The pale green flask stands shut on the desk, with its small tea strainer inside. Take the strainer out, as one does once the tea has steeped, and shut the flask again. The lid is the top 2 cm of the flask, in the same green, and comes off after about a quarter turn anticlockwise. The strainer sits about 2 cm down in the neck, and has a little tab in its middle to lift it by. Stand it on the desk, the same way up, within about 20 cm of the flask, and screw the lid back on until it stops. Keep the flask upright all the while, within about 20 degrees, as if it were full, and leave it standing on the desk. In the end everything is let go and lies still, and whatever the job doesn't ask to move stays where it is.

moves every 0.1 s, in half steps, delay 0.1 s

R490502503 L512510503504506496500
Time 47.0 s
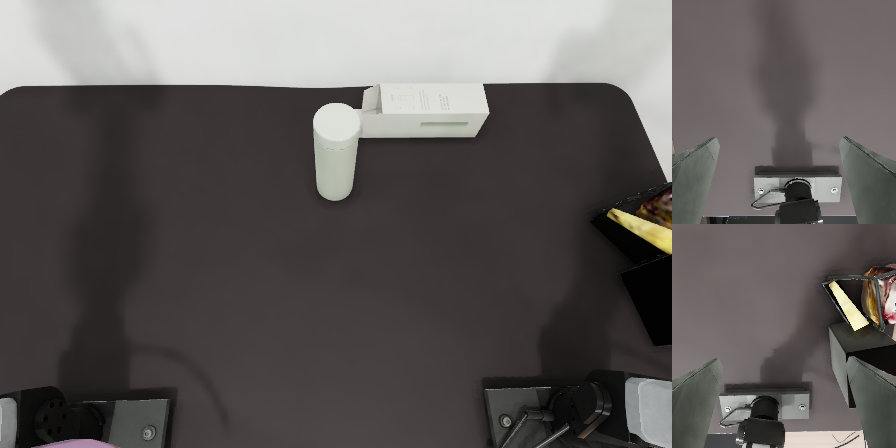C566 R586561309501589545600498503087 L409559306501587549600498502087

R479504504 L521522506509512495500
R461508508500502502500 L541536509515522490500
R450510513 L562536505522530484500
R438510515500506502500 L578538505526538479500
R432512517500510502500 L586540505527544477500
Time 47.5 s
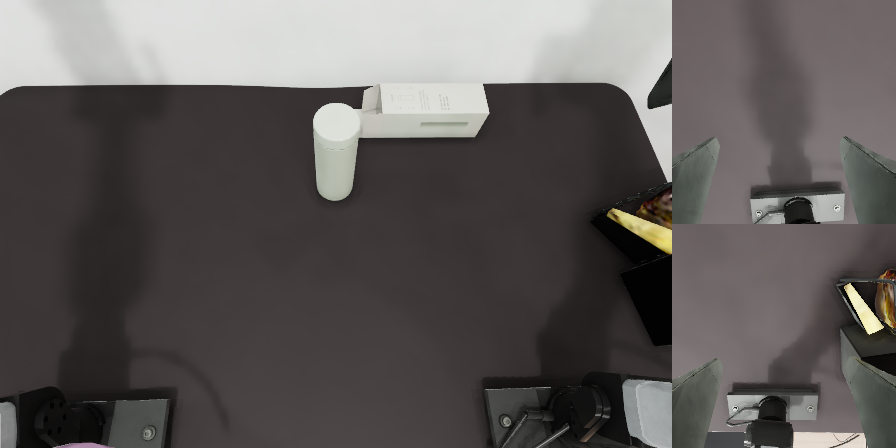C566 R578564310498590544600499506087 L413569310509583555600494493087

R448508514502510502500 L570528500520536480500
R448514518500512502500 L572530500520538480500
R442516520498512502500 L576532506524540481500
R448514518500510502500 L568524501520536482500
R445514520500512502500 L572528500520538482500
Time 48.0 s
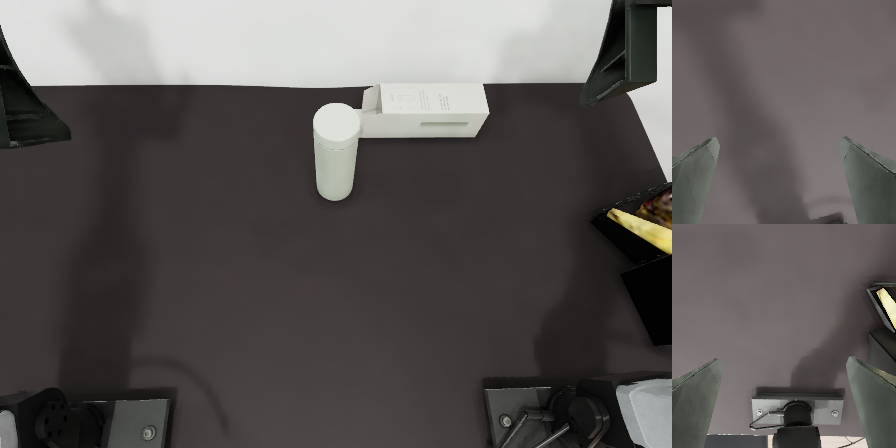C566 R565566312497591542600501505087 L424580312528574561595485473087

R440512520502512502500 L576530504526540481500
R448510518502510500500 L569524497520536482500
R445510520502512500500 L571528496518536480500
R439510524502512502500 L576530502524540481500
R447504524504510502500 L569524495520536482500
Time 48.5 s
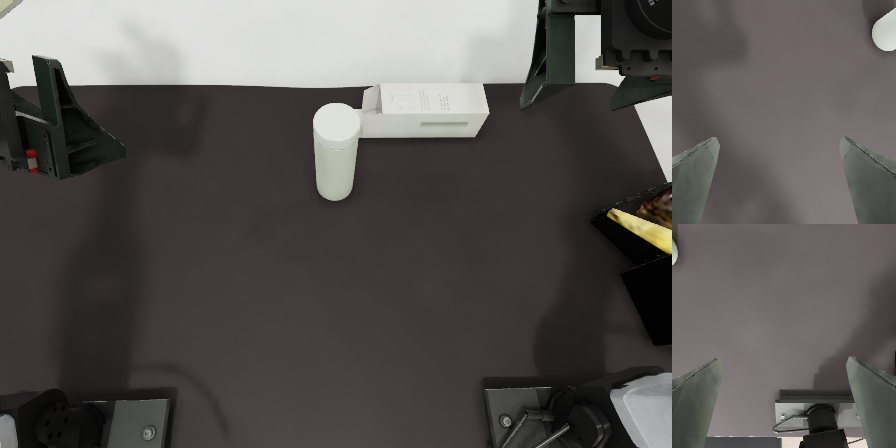C566 R554570314498592540600501503087 L433588316544563564589482457087

R443500528506510503500 L571528492518538482500
R434492531510510503500 L575528498524540481500
R441488528511508505500 L565526493518536482500
R438492529510510505500 L568536489514538481500
R434492529510510505500 L573542498518540480500
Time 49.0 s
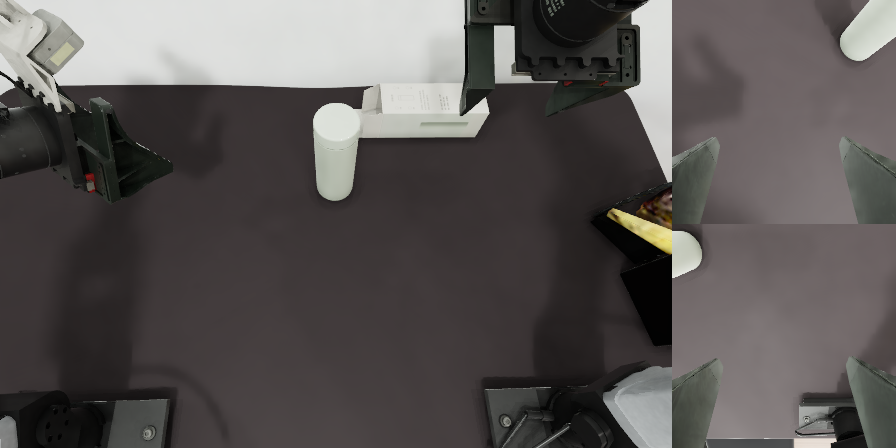C566 R541575316498593537600501501087 L444596319562548563576483438087

R441490528510508505500 L565538491512536483500
R437494525508508505500 L568546485510538483500
R432494531508510505500 L571542492518540482500
R441492526508508505500 L562538487512536483500
R439500522506508503500 L564548481506538483500
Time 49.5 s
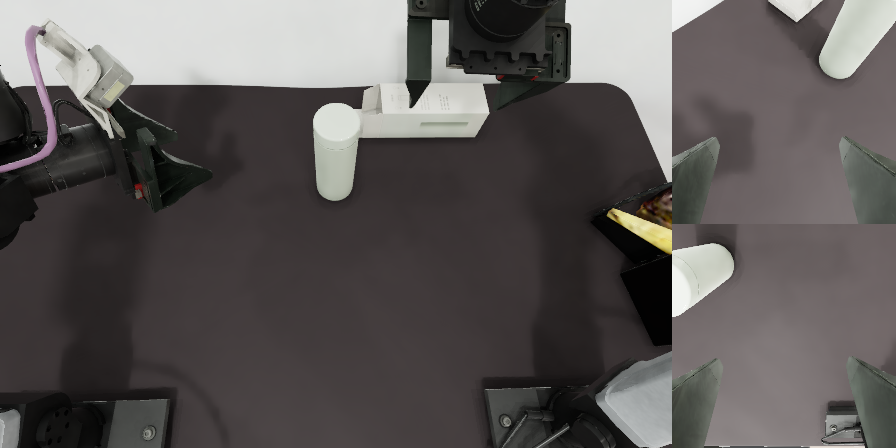C566 R529577320497593537600503500087 L454605322575535556563487424087

R435500523506508505500 L570544488514540481500
R441496522508508505500 L562540483508536483500
R439504522506508505500 L563550475502536482500
R435504523506508505500 L566544483510538481500
R443502520506508503500 L558544480504536484500
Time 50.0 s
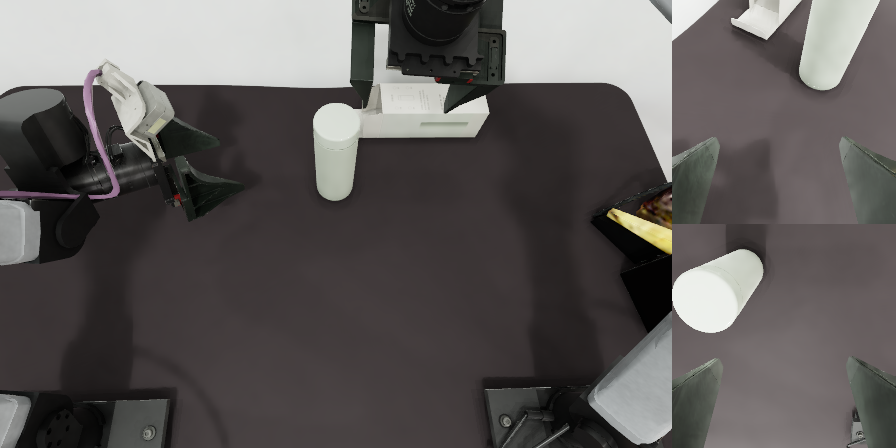C566 R516580323497593537600505498087 L466614325588518544545496411087

R446506518504508502500 L551544475498534486500
R450504519506508505500 L546524485506530487500
R451504521508508505500 L545520489506530487500
R458504516506506505500 L541516492503526488500
R470496513506504503500 L531504493503520492500
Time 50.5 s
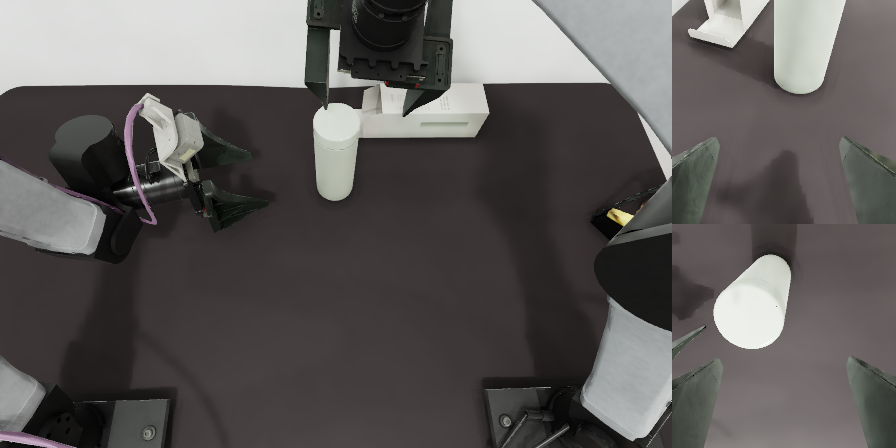C566 R507585325497594535600505495087 L473623324594510531532496405087

R477494512506504503500 L525500493501518494500
R477494512508504503500 L525496497505516494500
R475496511508504503500 L525498497505516494500
R475498511506504503500 L523502494505516494500
R474498513506504503500 L523500494505514494500
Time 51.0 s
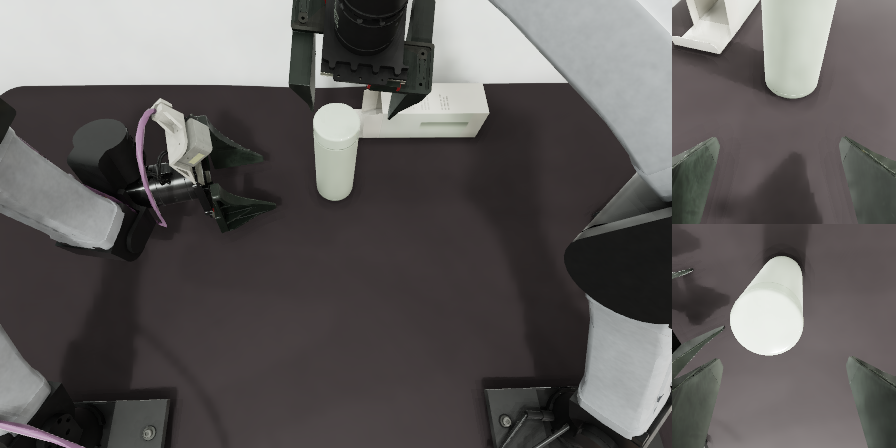C566 R504586325496594535600506494087 L475625324596508527527497404087

R476498514506504503500 L523502496505514494500
R477496510506502503500 L521500494502514496500
R483494508506502503500 L517498496500512496500
R487490507506502501500 L515494494502510498500
R489490507506502501500 L515494494502510498500
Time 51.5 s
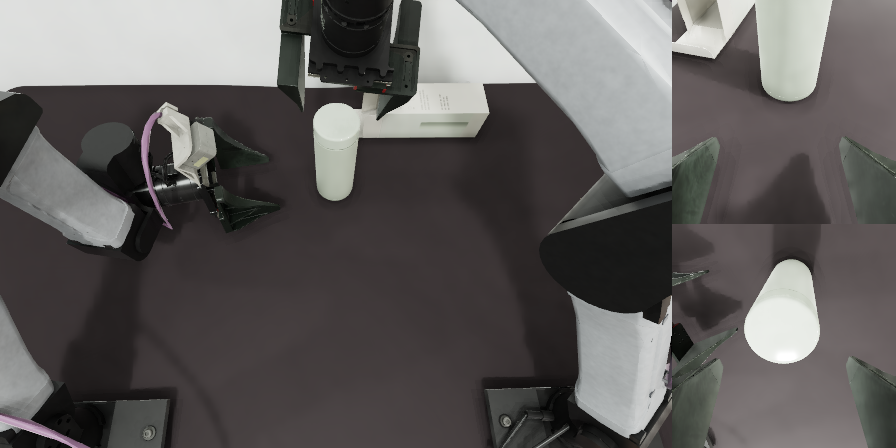C566 R501587326496594535600506494087 L477626324597506524524498403087

R489490507506502503500 L513494493502510498500
R491492507506502501500 L513494495502510498500
R491492507506502501500 L508496497500508498500
R493492505 L506498497
R498496504 L502500496
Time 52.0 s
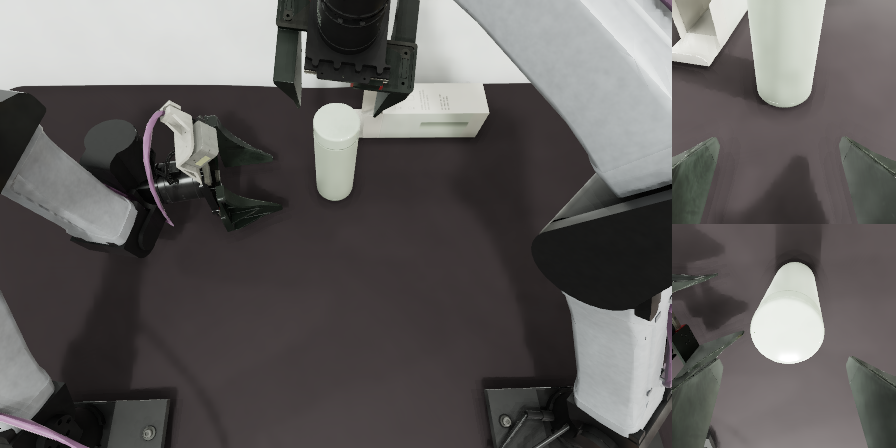C566 R500586327496593537600507493087 L478625323598505520521498402087

hold
hold
hold
hold
R500512500498500498500 L517500506
R500524502494500497500 L535502508
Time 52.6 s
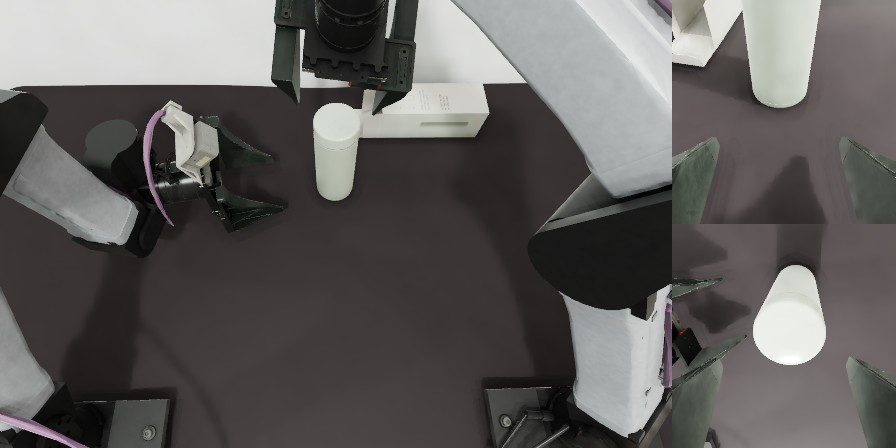C566 R500586327496593537600507493087 L479625323598505519519498402087

R500538502493500493500 L559506512502498498500
R500548502489500493500 L568508520500494496500
R502542500491500493500 L552510522498490498500
R504534500492500495500 L544508525496488500500
R504528498492500495500 L539504526498486498500
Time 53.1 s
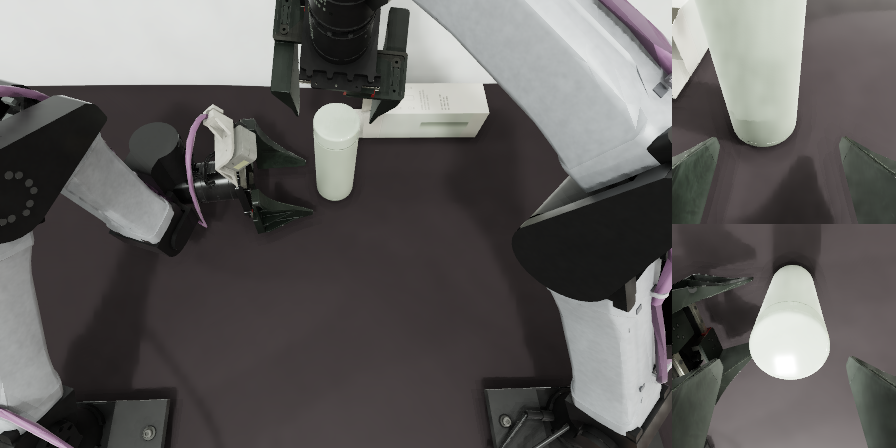C566 R499591328499594534600503493087 L492627323599503514514499401087

R504530498492500495500 L539504526498488498500
R504532498492500495500 L532508522496488500500
R506526497492500495500 L520504520498488500500
R506526497492500495500 L516504520498490500500
R504528496492500495500 L514508518498490500500
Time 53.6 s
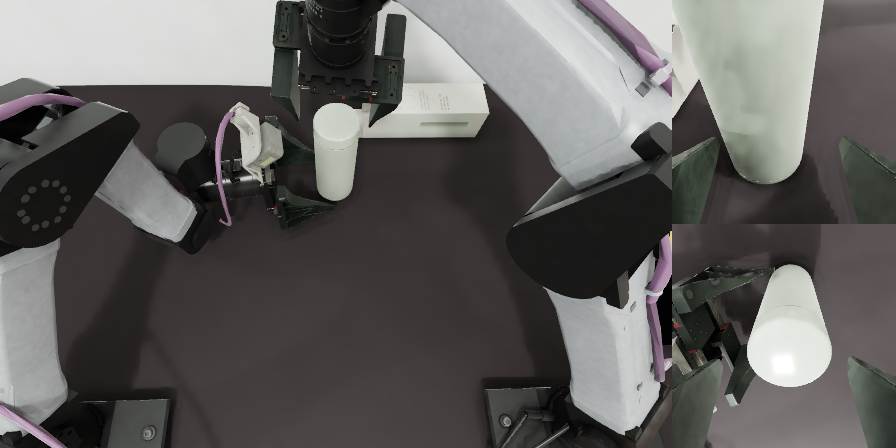C566 R499594328501594533600502493087 L499627325599502516516500401087

R506528497492500495500 L514508516498492500500
R506526497492500495500 L514506516498492500500
R506526497492500495500 L514502516498492500500
R506528497492500495500 L512502515498492500500
R506524497492500495500 L506504515498492502500
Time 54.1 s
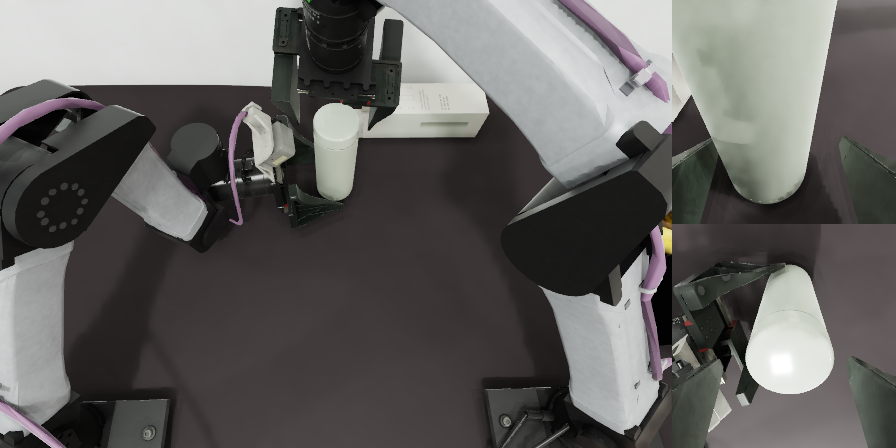C566 R499596328502595531600500493087 L503627326599501516516500401087

R507520495494500495500 L501508512496492502500
R506518497494500497500 L499506512498492502500
R506516497494500497500 L499504512498492502500
R507516495494500497500 L499504512498492502500
R507516495494500497500 L499504512498492500500
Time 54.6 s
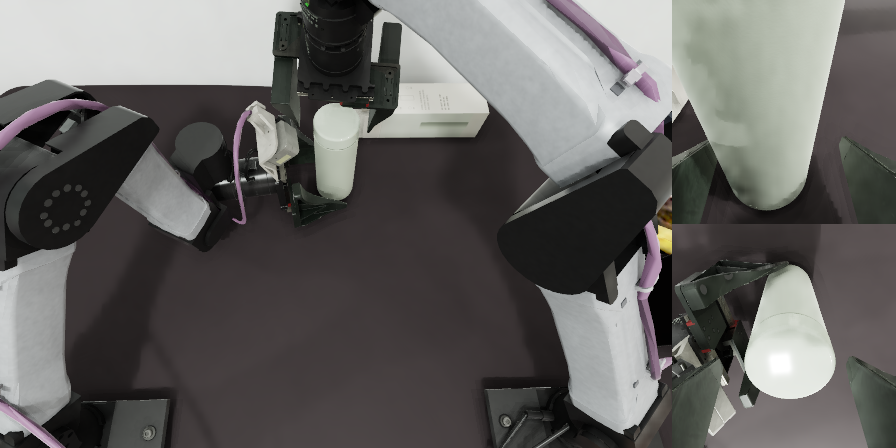C566 R499597328502595531600500493087 L503628326599502517517499401087

R506514497 L497500510500494500500
R502508496 L499500508
R498504498 L500496504
R496502498
R496500498
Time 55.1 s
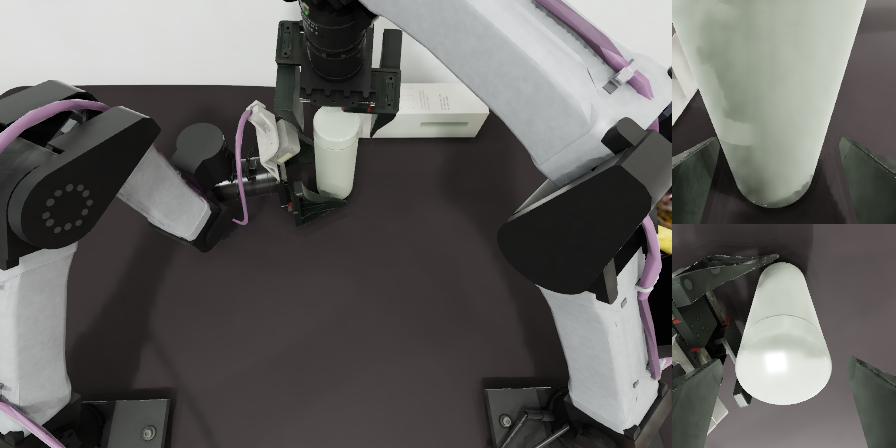C566 R500598327505596529600497493087 L503628327598502519519498402087

R496500498
hold
R498500500500500502460 L500498500502500500460
R498500500500500502460 L500498500502500500460
R502498500500500500460 L500498500500500500460
R502496500502500500460 L500498498500502500460
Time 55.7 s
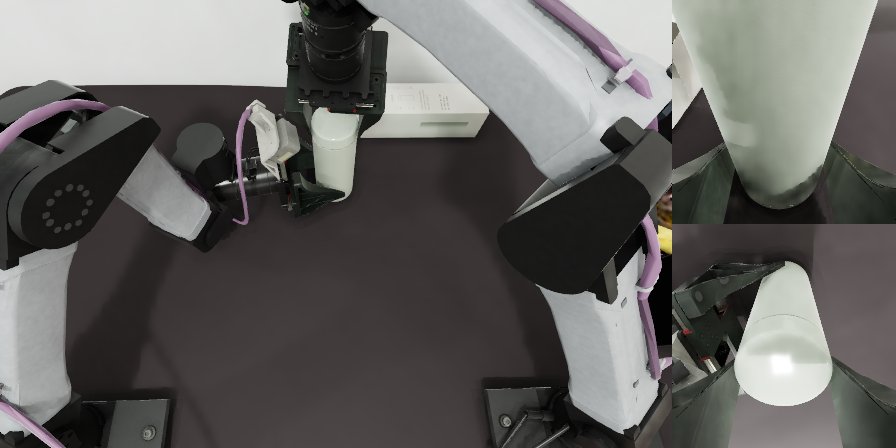C566 R500599327503596528600499493060 L503628328598502521521498402060

R502496502502500500460 L500498498502502500460
R502496500502500500460 L500498498502502500460
hold
hold
R502498500500484498490
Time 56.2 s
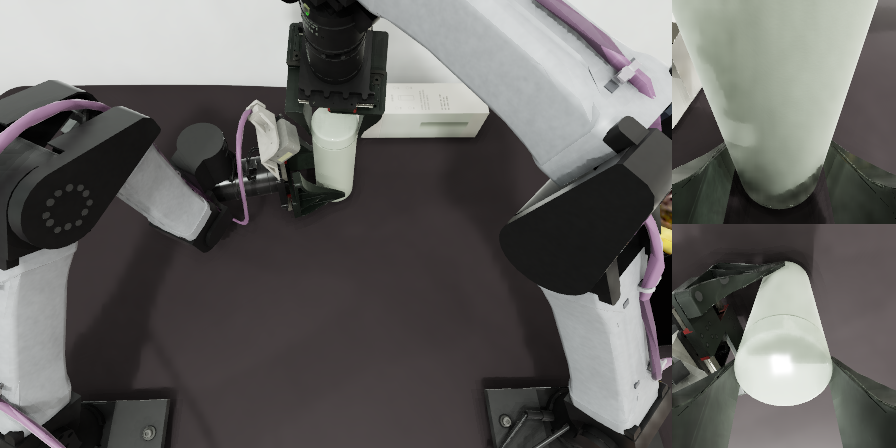C566 R500599327503596528600499493060 L503629328598502521521498402060

R500498500500468498490
R500498500500454498490
R500498500500446498490
R500498500500440500490
R500498500500438500490
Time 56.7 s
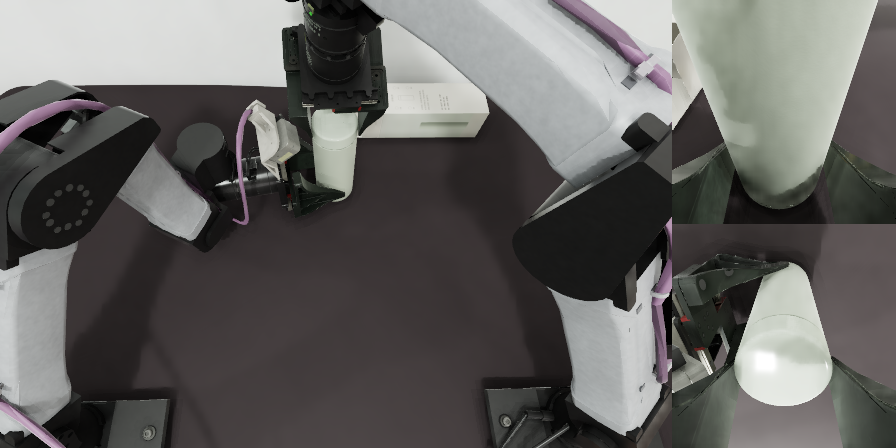C566 R500599327497596529599499514060 L503629328598502521521499402060

R500498500500438500490
R500498500498438498490
R502498500500438498490
R502498500500438500490
R502498500500438500490
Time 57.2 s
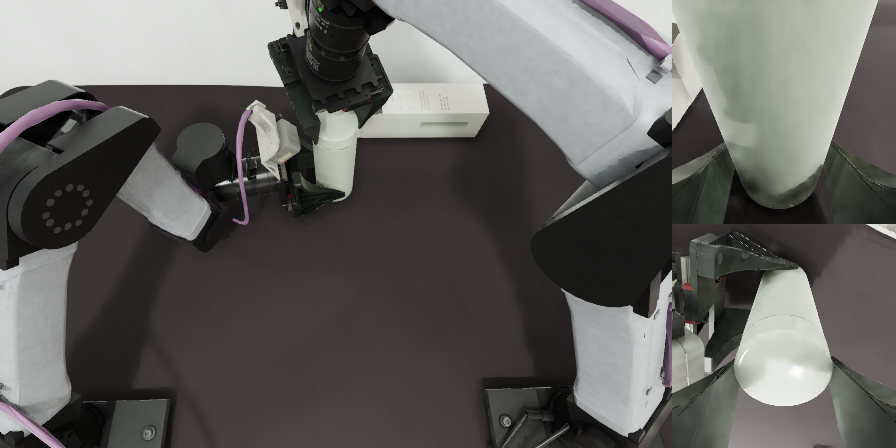C566 R500599327487596526588499548060 L503629328598502521521499402060

R500498500500440500490
R502498500500440500490
R502498500500440500490
R500498500500440500490
R500498500500440502490
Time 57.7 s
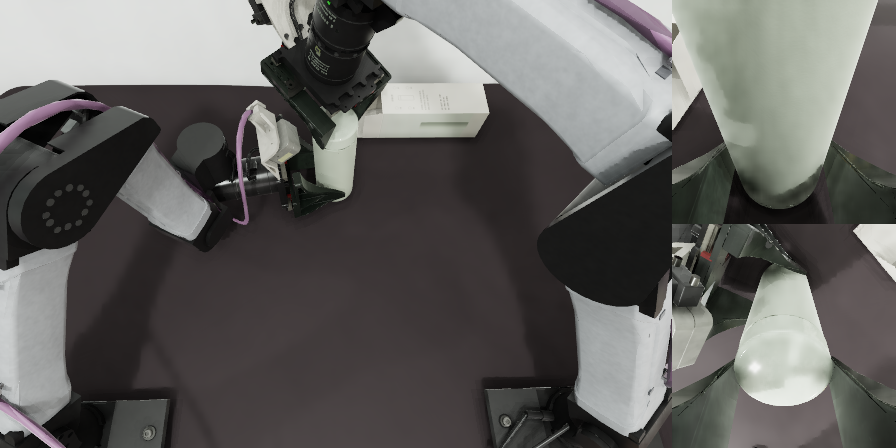C566 R500599326479596519566499575060 L503629328598502520520499402060

R500496500500440502490
R500498502498440502490
R500496502500440502490
R497496508500440502490 L500498504
R499496510502440502490 L499498506
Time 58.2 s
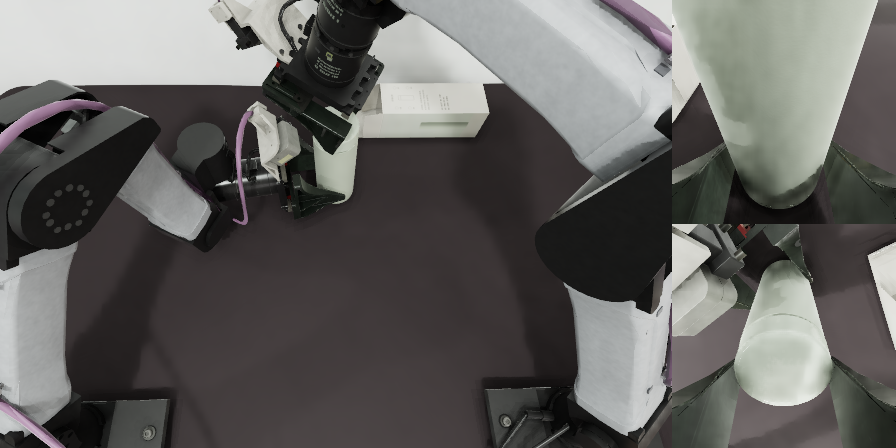C566 R501599325474596509536501593060 L503629327598502518518499402060

R497496512502440504490 L499498506
R497494510504456504490 L499498506
R497490512503474506490 L497498506
R499482510505486507490 L497498506
R499472510505492507490 L500498504
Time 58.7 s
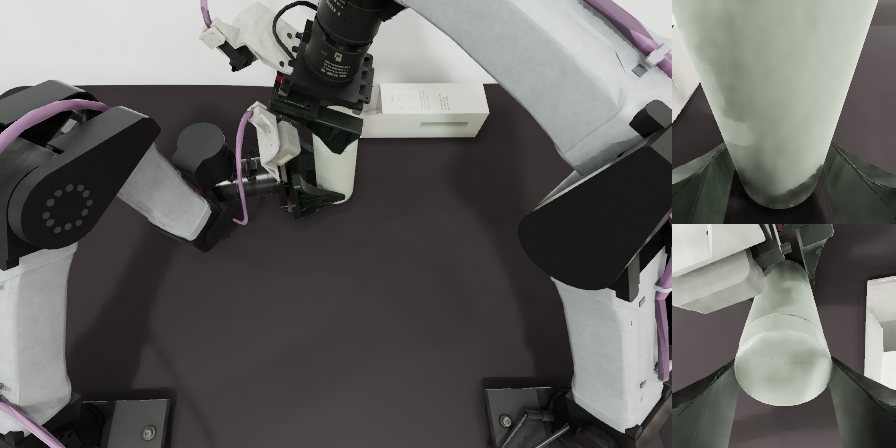C566 R501599325472596503513501599060 L503629327598502518518499402060

R499460510507496509490 L500498504
R499452510511498511490
R499458508509498511490
R499452506509498511490
R501448506511498511490
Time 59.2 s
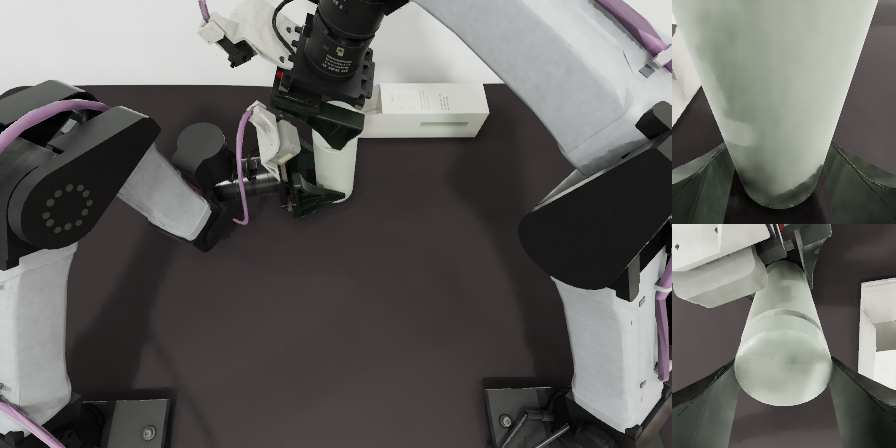C566 R501597326471596504511499599060 L503629327598502519519499402060

R499442506513498513490
R501436506513498513490
R502432504513498513490
R499432506513498513490
R500436504513498513490
R499444506513498513490
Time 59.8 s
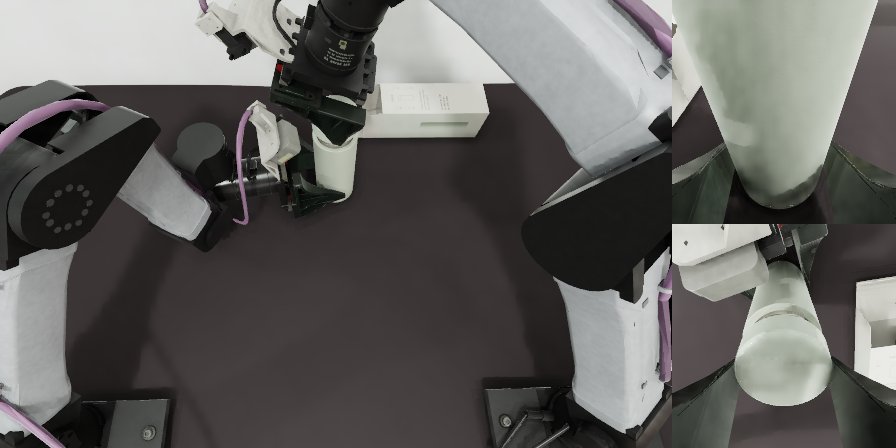C566 R501594326470595505511498599060 L503629327598502519520499402060

R502450504511498511490
R502454502509498511490
R504460502507498509490
R504462502507498509490
R502464502507500509490
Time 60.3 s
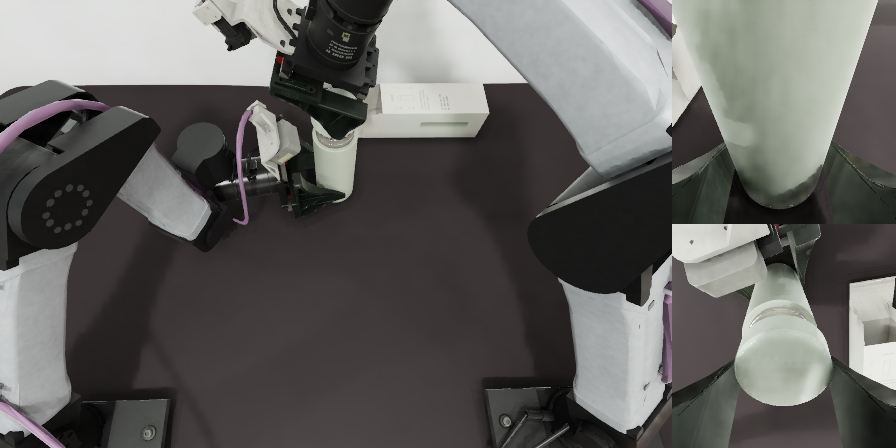C566 R501592327468594508511496599060 L503629327598502520520499402060

R500472500505500507490
R498484500
R496496502
R496502504
R498502504
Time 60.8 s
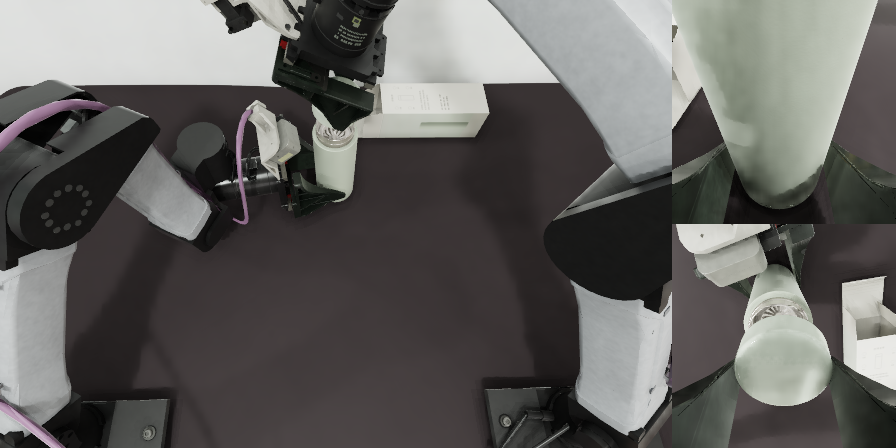C566 R501587327465593510511493599060 L503628327598502520520499402060

R498506502
R498506502
R500508500
R500510500
R500510500
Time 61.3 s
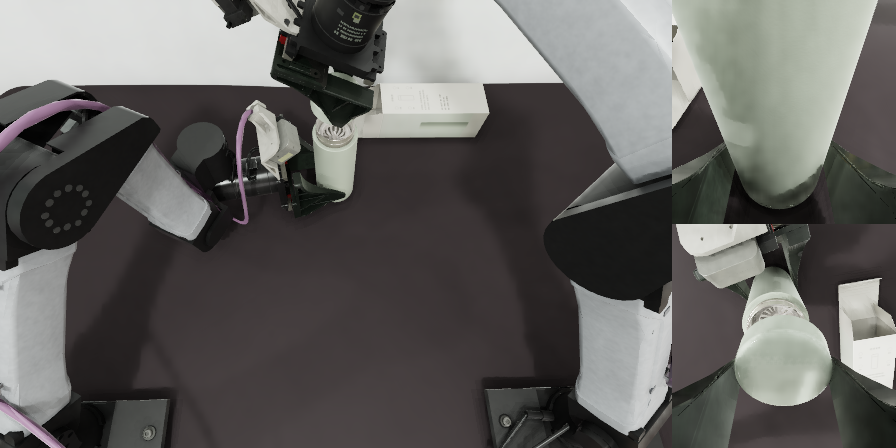C566 R501586327464593511511492599060 L503628327598502520520499402060

R500510500
R500510500
R526510503496514498490
R551510508494526497490
R580508507494542497490
R594488508498550500490
R594478504500554502490
R590484502500556500490
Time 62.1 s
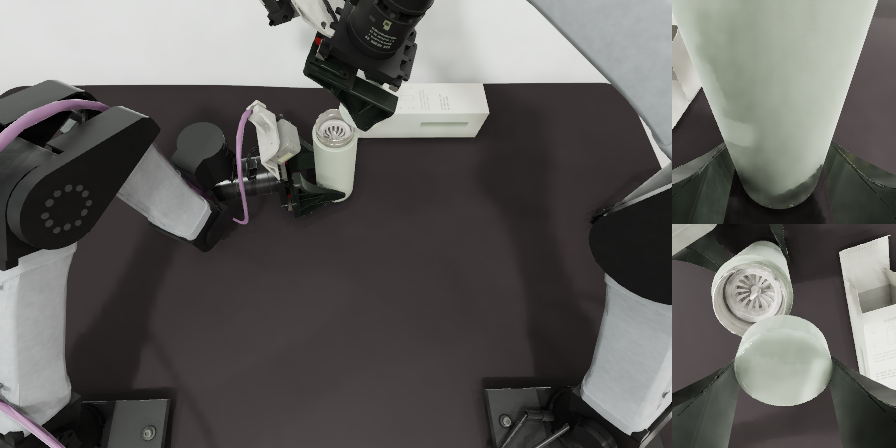C566 R513590330467593514532497595060 L503628327598502520520499402060

R582504501498558498490
R576518500496558498490
R567530497496558496490
R563532497496558496490
R555538494496560496490
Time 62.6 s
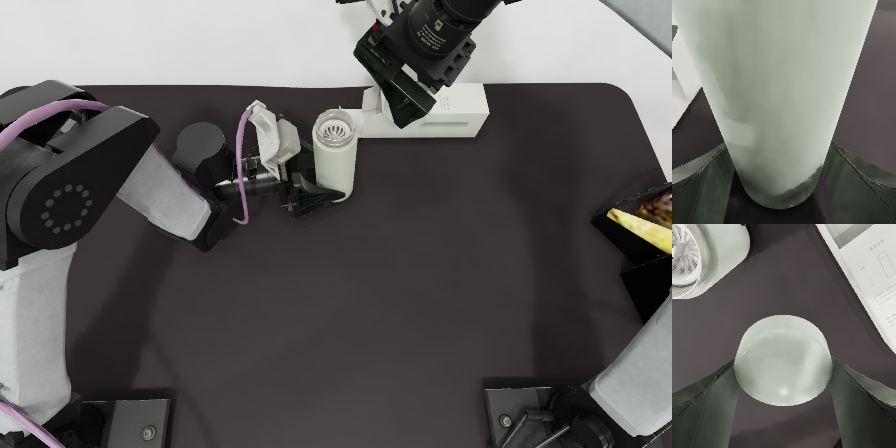C566 R525595331473594522561499579060 L503628327598502520520499402060

R551544496496560498490
R543554493496562498490
R537560492496562496490
R529568489496562496490
R523572490498562496490
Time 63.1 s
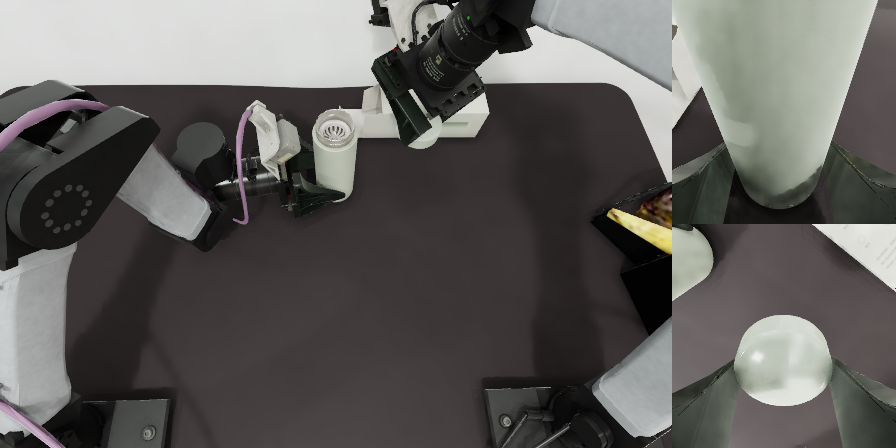C566 R530609332481595527584501555060 L503628327598502520520499402060

R521576490496562496490
R519578488497562494490
R517560488497548494490
R518564486495542493490
R513568489495538493490
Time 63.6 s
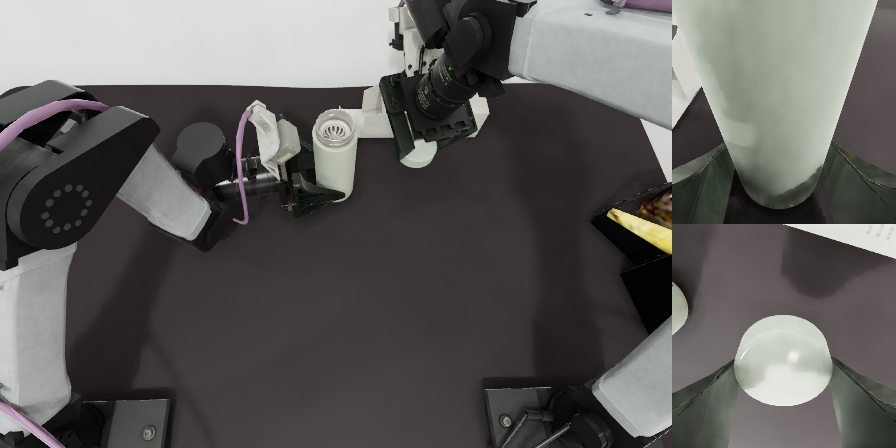C566 R531620332489594531596503527060 L503628327598502520520499402060

R513572487493536491490
R516564484491532491490
R514554485493528491490
R511546487497524492490
R511544487497520492490
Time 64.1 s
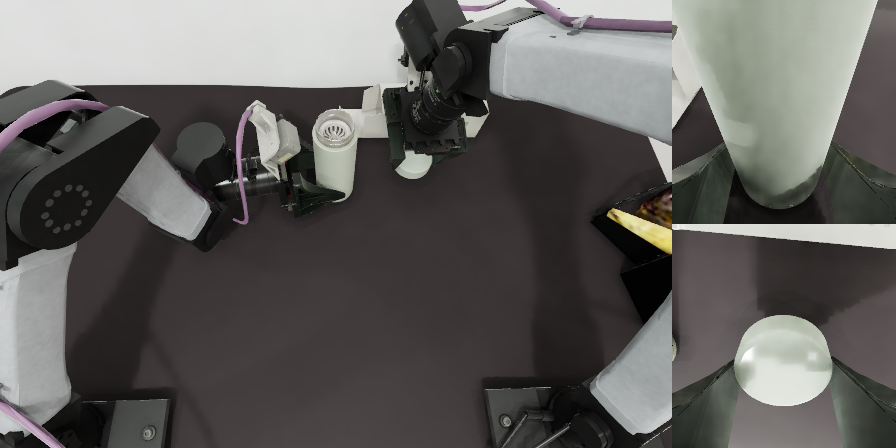C566 R531628333494595530599503510060 L503628327598502520520499402060

R514544483495518491490
R512542483495516491490
R512542485495516491490
R512542485497516490490
R512536485497512490490
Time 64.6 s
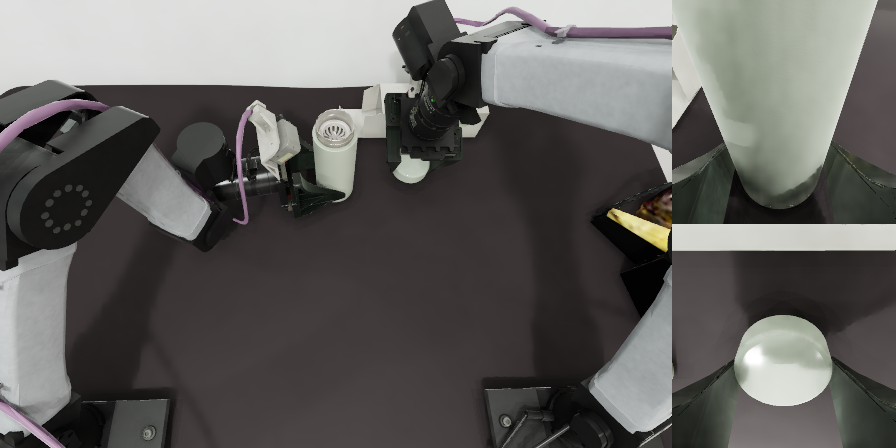C566 R531631333496595530600504503060 L503628327598502520520499402060

R512530483497510490490
R510524483497506492490
R510522483497504492490
R510522483497504492490
R510522483497504492490
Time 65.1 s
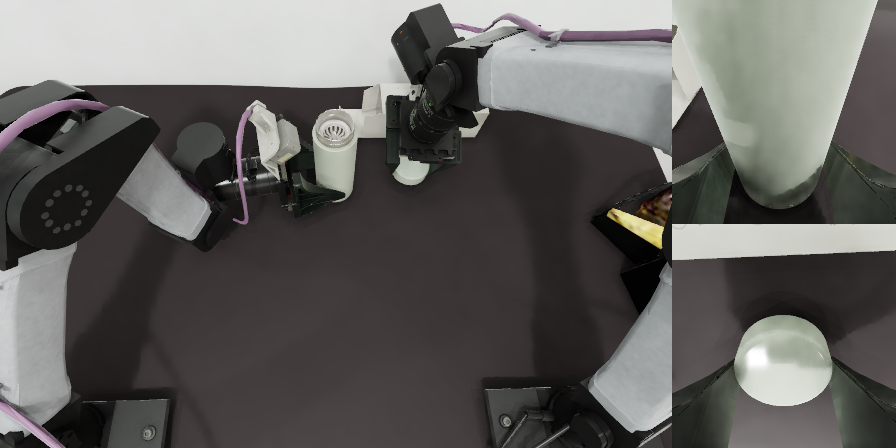C566 R532633332498596529600503499060 L503628327598502520520499402060

R507518487497504492490
R503512492499502494490
R502506496
hold
hold
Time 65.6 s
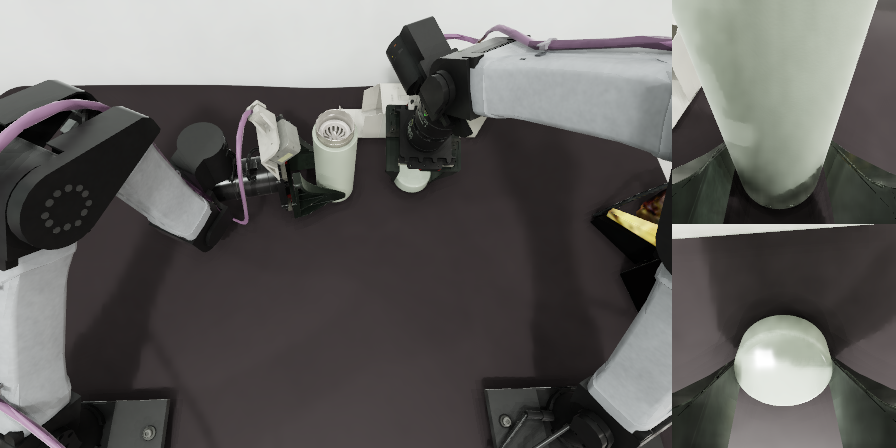C566 R533635331502596528600499498060 L503628327598502520520499402060

hold
hold
R500500500500500500515
R500500500500500500515
R500500500500500500513
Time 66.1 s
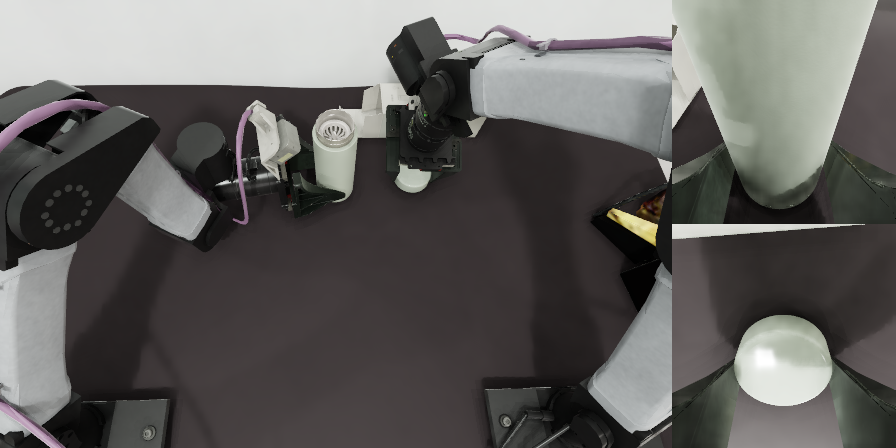C566 R533635331502596528600499498073 L503628327598502520520499402060

hold
hold
hold
R500474500500492500500
R498448500502486502500
R498400504504476502500
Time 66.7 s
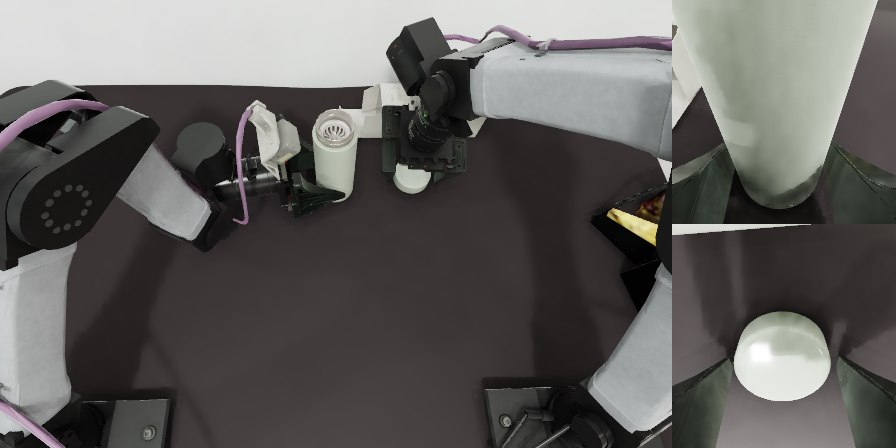C566 R534636329503597525600497499073 L503628327598502520520499402060

R490352517509466507500
R480360534519470512500
R476346540522468517500
R485342523515464512500
R470332517515454514500
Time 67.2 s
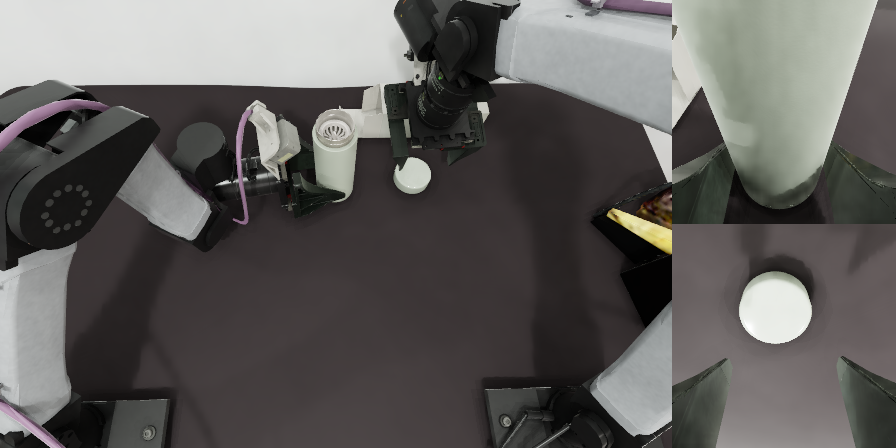C566 R535617328502597523599495515073 L503628327598502520520499402060

R468364521518462516500
R458362516518460516500
R437388501513458511500
R413404503513456513500
R404434497509456511500
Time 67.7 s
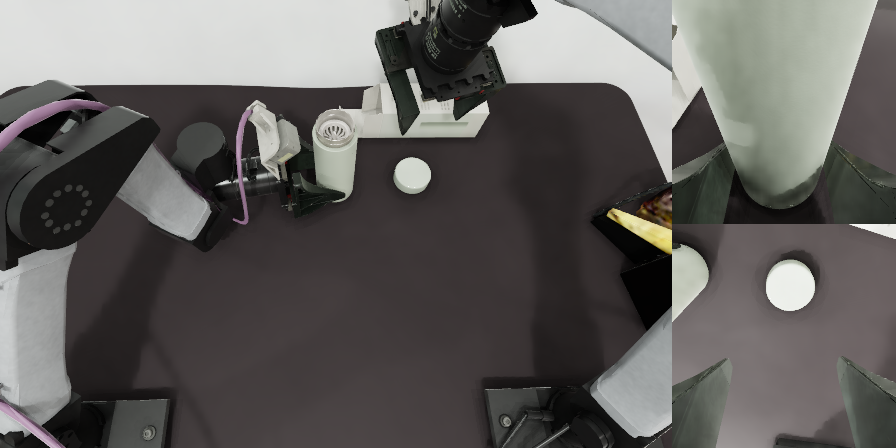C566 R526594330491595530593498536073 L503628327598502520520499402060

R434468497501468506500
R434480497501472506500
R432480499503474506500
R424478496505474509500
R430478494503476508500
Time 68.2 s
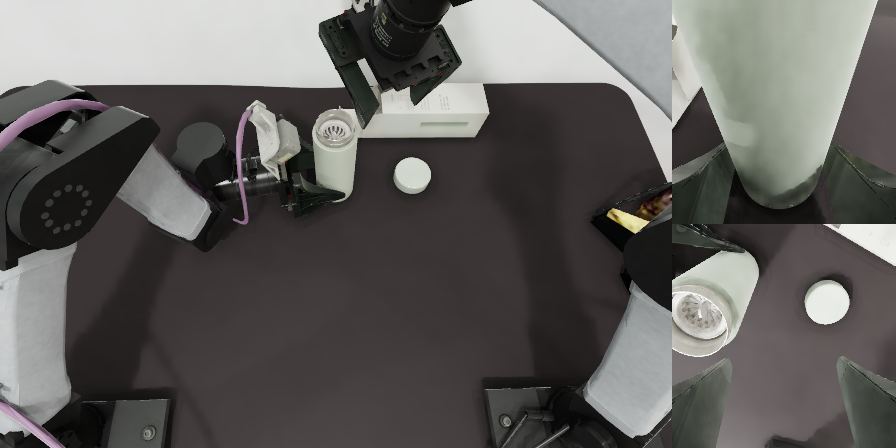C566 R513593329486595528586497551073 L503628327598502520520499402060

R450478495501482508500
R460480500503484508500
R464480498503484508500
R464480498503484506500
R466480496501486506500
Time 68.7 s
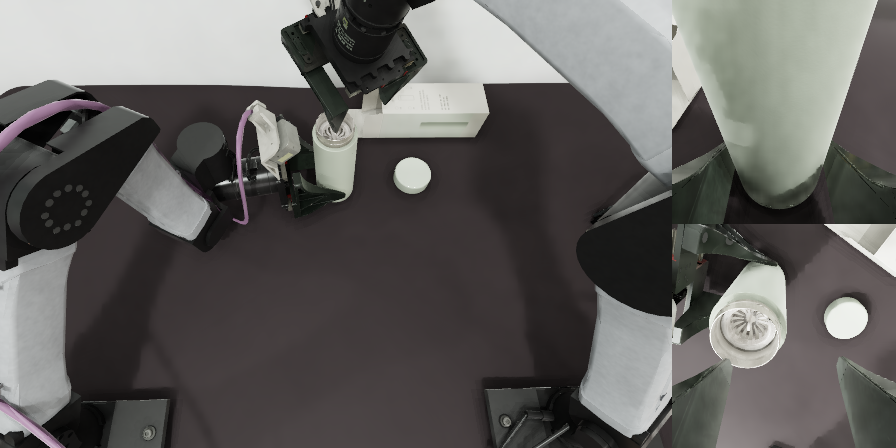C566 R506592328483595528582498557073 L503628327598502520520499402060

R468482497501488506500
R472482499501488508500
R472482497501488508500
R472482497501488506500
R476482495501488506500
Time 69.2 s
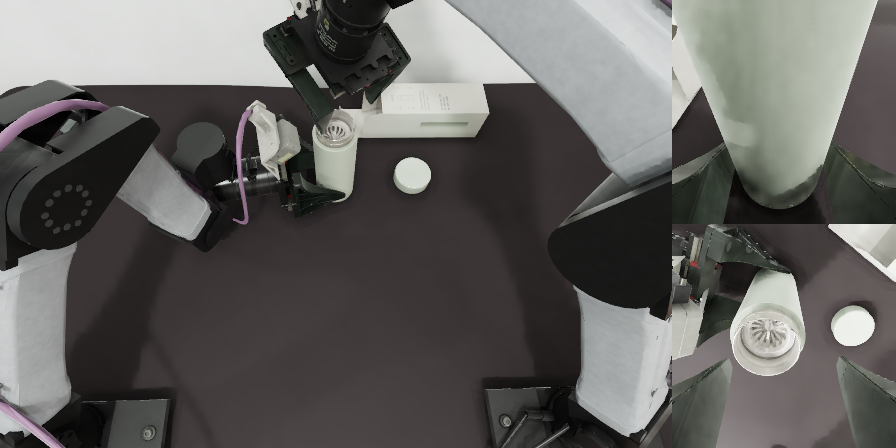C566 R502592328482595527580498560073 L503628327598502520520499402060

R482482498501490506500
R488482499501492508500
R490480501501492508500
R490482499501492508500
R490482499501494508500
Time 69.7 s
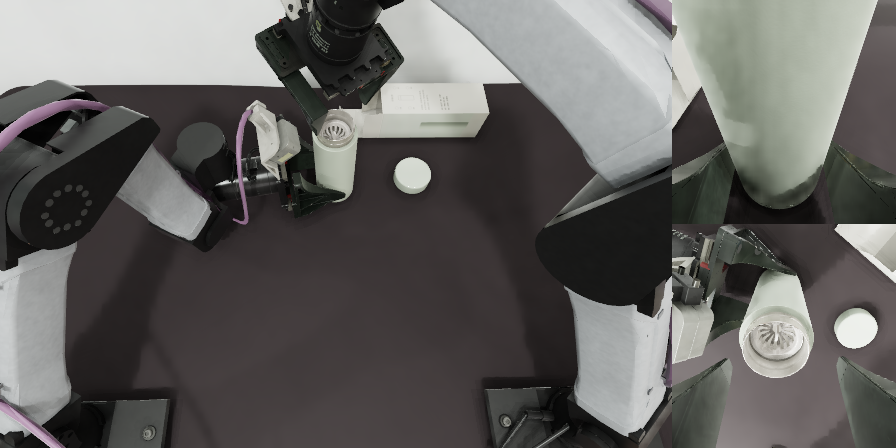C566 R500592328481595527578498562073 L503628327598502520520499402060

R494484499501494506500
R496486502502496504500
R498490502
R500494500
hold
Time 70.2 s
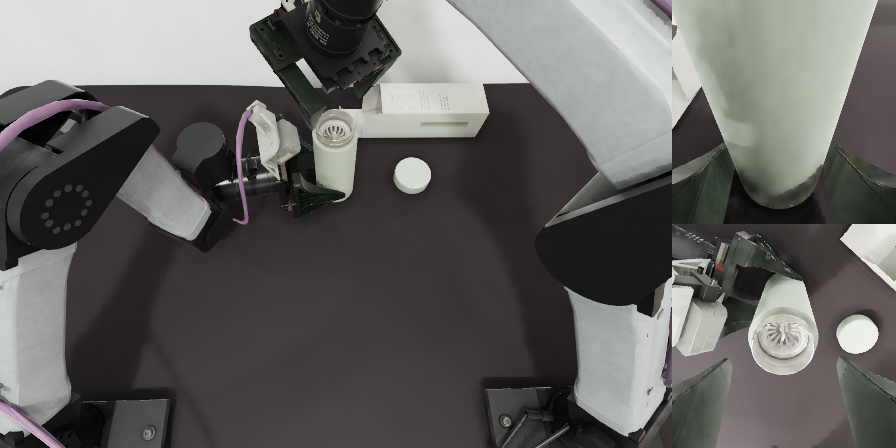C566 R499590328477594527577500564073 L503628327598502520520499402060

R504504500
R502504500
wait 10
R502506498498508500460
R504512498496512500460
R504516496496518498460
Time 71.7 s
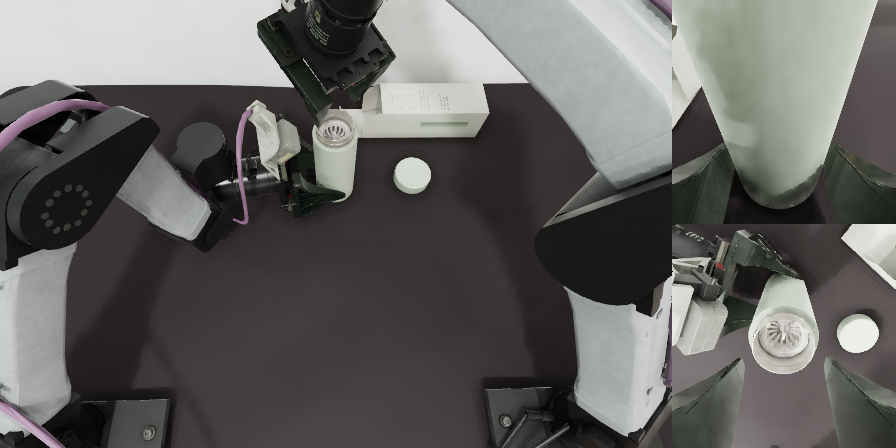C566 R499590328478594527577500563034 L503628327598502520520499402060

R503522494494522497475
R502522496494524497484
R502522498494524497500
R504530500495518493500
R504538498493512491500
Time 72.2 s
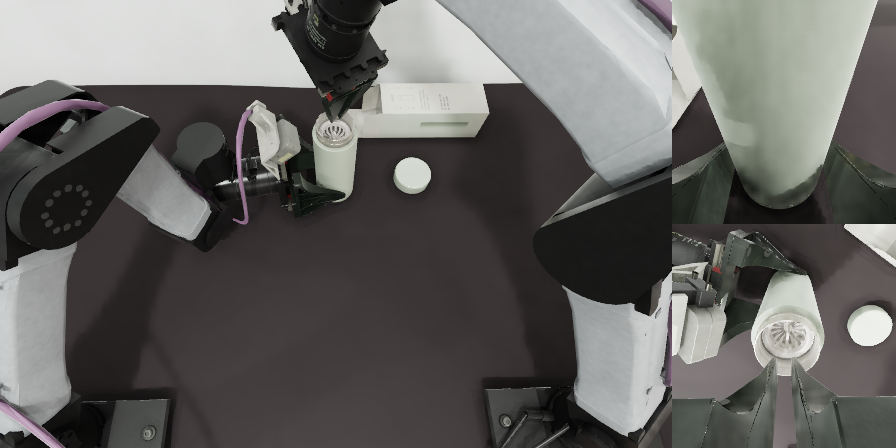C566 R499592327480595526584502555009 L503628327598502520520499402060

R504540498493508491500
R504538496493506491500
R504534496495506491500
R504532496495506491500
R506530499495504491500
